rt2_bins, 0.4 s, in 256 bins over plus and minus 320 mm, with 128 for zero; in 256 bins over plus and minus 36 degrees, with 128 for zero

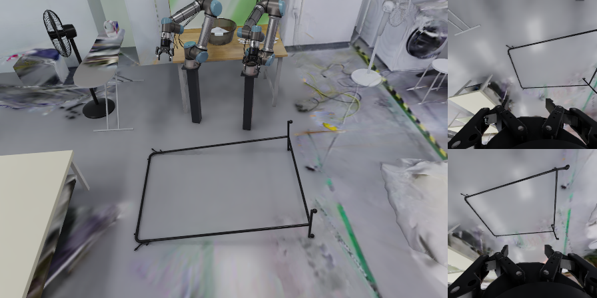R -463 -353 312, -57 0 -82, -1 -100 0, 88. L -464 355 312, -57 0 -82, 0 -100 0, 88. Camera -2516 -607 1600, 67 16 -72, 22 -98 -1

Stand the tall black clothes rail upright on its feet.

0 128 128 128 128 128 128 0 124 132 93 129 110 154 0
